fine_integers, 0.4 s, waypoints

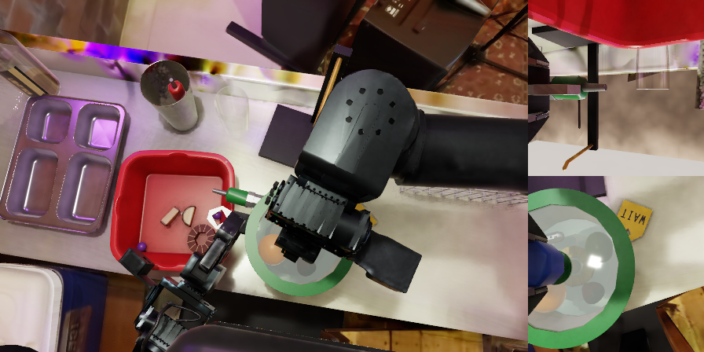R 242 -21 211, 1 0 -100, -95 32 0, 40. L 244 85 139, 92 -39 0, 0 0 100, 42. Camera 183 25 802, 22 4 -97, 17 -99 0
24184,-2064,21111,-18294,25457,-14,4030,24441,8450,13947,13745,9146,9114,4192

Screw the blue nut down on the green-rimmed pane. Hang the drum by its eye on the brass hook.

23808,-1936,19863,-21934,22417,19,0,24445,8449,13949,13746,9167,9106,0
